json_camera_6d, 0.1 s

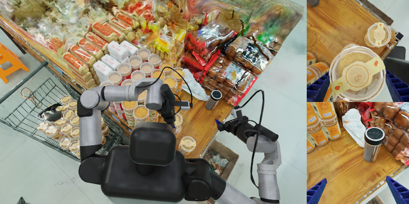R 401 85 1042, -27 -40 88, 95 -28 16, 103. L 109 93 979, 41 45 79, 2 86 -51, 88. Camera 1200, 0 -46 -89
{"right": {"position": [0.401, 0.085, 1.042], "rotation": [-0.184, -0.871, -0.456, 0.946, -0.283, 0.159], "gripper": 0.103}, "left": {"position": [0.109, 0.093, 0.979], "rotation": [0.911, -0.227, -0.344, 0.022, 0.861, -0.508], "gripper": 0.088}}

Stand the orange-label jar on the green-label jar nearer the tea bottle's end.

{"right": {"position": [0.401, 0.085, 1.042], "rotation": [-0.184, -0.871, -0.456, 0.946, -0.283, 0.159], "gripper": 0.103}, "left": {"position": [0.128, 0.089, 1.001], "rotation": [0.924, -0.189, -0.332, 0.013, 0.884, -0.466], "gripper": 0.047}}
